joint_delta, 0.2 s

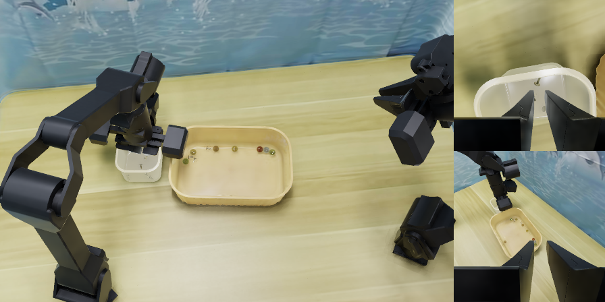R joints -8 48 91 -80 1 0, 120 -186 374, 55 57 -61, 72 -69 1, 13. L joints 24 97 63 -53 -3 -5, 275 190 46, 7 3 -100, -34 -94 -5, 11. Camera -226 89 935, 47 -7 -88, -16 -99 -1

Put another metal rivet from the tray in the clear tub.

R494512500500495499501 L498487521468500497500
